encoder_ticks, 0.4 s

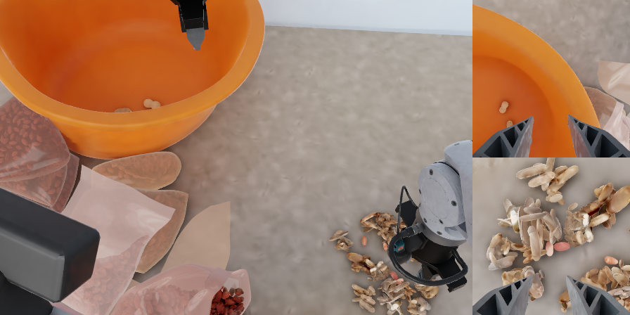R joints 5 -42 -43 -83 0 -13 51, 416 -289 48, 0 0 -100, 69 73 0, 26. L joints -40 -85 71 -65 -95 42 -60, 504 128 298, -1 -3 -100, -86 -51 2, 28. Camera 1 -166 856, 51 23 -83, 41 -91 0
2106,1567,1560,1103,2048,1899,2628,26,1592,1076,2858,1304,967,2525,1366,28

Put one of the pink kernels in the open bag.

2106,1567,1560,1103,2048,1899,2628,27,1481,1042,2820,1234,959,2589,1340,29
